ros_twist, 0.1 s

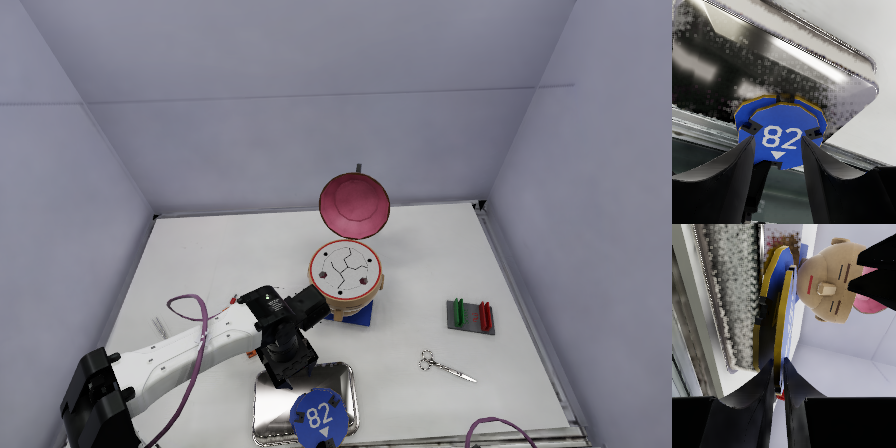R 49 -5 70, 94 18 -29, 28 8 96, 7. L 178 38 126, 5 2 -100, 53 -85 1, 40. Camera -46 -53 878, 65 -1 -76, -4 -100 -2

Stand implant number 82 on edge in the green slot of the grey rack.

right_twist: {linear: {x: -0.001, y: -0.004, z: 0.076}, angular: {x: -0.03, y: 0.00, z: 0.01}}
right_gripper: {position: 0.000}
left_twist: {linear: {x: -0.007, y: 0.001, z: -0.007}, angular: {x: 0.00, y: 0.00, z: 0.00}}
left_gripper: {position: 0.040}
